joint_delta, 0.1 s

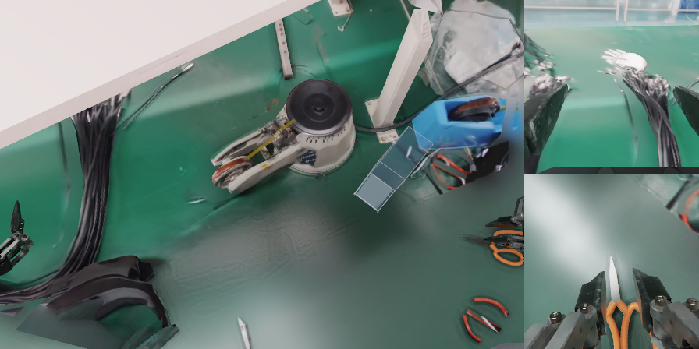R joints -6 -31 -68 110 45 7 -41, 220 -453 53, 33 42 -84, 79 -61 1, 26. L joints 73 -48 -49 -119 -45 35 11, 540 335 236, 93 -26 -28, -27 -96 2, 88. Camera 116 46 1174, 31 -13 -94, -38 -92 0

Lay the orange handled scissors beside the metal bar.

R497504496489494511492502
